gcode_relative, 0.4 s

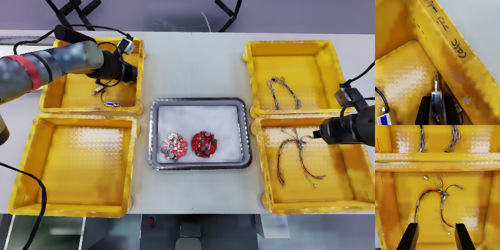R 244 -375 150, 10 1 -99, 3 -100 -1, 45. L 520 233 22, 42 -28 -86, -52 -86 3, 13. Camera 130 17 611, 29 -1 -96, 1 -100 1

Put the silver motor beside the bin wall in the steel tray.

T2 G91 G1 X-0.8 Y0.4 Z5.7 A-0.1 B0.1 C0.0 S0.0
